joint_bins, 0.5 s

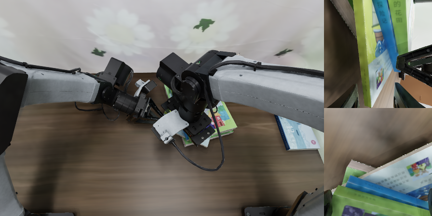R joints 43 108 78 -59 -4 -84, 247 -74 67, -4 7 -100, 80 60 1, 98. L joints -28 122 67 -15 63 -21, 283 -1 45, -28 -86 -43, -16 -40 90, 36. Camera 55 -2 566, 46 -2 -89, -3 -100 1

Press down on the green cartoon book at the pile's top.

128 129 127 130 128 128 255 123 130 125 143 126 117 81
